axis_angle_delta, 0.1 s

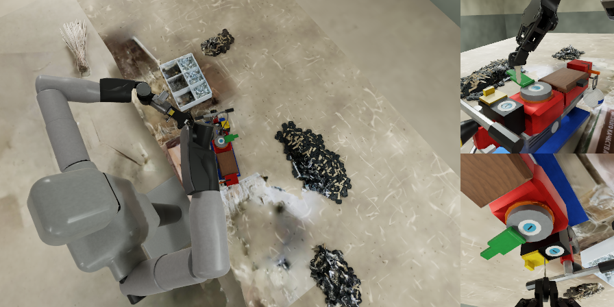R 484 84 194, 39 29 -88, -61 80 0, 7. L 416 179 90, 40 -88 -24, -91 -41 0, 0. Camera 336 -203 1046, 15 20 -97, 83 -56 1

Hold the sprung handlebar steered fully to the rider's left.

right position: 0.2 0.6 -0.2; rotation: 0.03 0.06 1.00 8.0; gripper: 0.0
left position: 0.0 0.0 0.0
